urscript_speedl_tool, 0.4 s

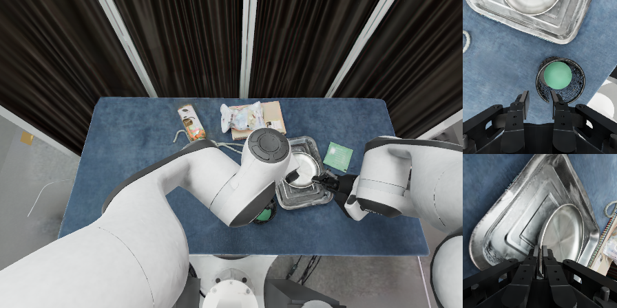R 280 817 239, -51 76 39, -61 -65 46, 3. L 56 694 167, 0 100 0, 51 0 -86, 28. Camera 854, -2 92 38, 100 2 0

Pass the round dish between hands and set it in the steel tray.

speedl(in_tool([-0.002, 0.003, 0.000, -0.02, -0.01, 0.00]), a=5) # right
rq_move(204) # right
speedl(in_tool([0.002, 0.000, 0.010, 0.00, 0.00, 0.00]), a=5) # left
rq_move(171) # left
